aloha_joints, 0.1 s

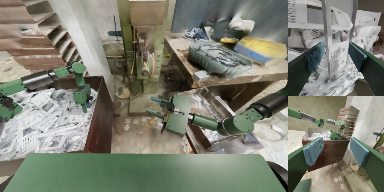R joints -11 59 -21 -141 -36 46 92, 379 -30 907, 36 93 0, 92 -36 17, 57. L joints 11 53 -5 -86 -100 106 29, 501 397 688, -43 4 -90, -89 -18 41, 52. Torso joints 522. Base. Head 0 50. Camera 138 0 1259, 64 1 -77, 1 -100 0
[0.184, 0.923, -0.084, -1.506, -1.738, 1.856, 0.509, 0.60, -0.187, 1.023, -0.367, -2.469, -0.620, 0.799, 1.611, 0.66, 0.522, 0.000, 0.000, 0.000, -0.001, 0.873]

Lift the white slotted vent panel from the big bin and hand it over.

[0.189, 0.920, -0.084, -1.510, -1.735, 1.852, 0.508, 0.60, -0.187, 1.023, -0.367, -2.469, -0.620, 0.799, 1.611, 0.65, 0.522, 0.000, 0.000, 0.000, 0.000, 0.872]
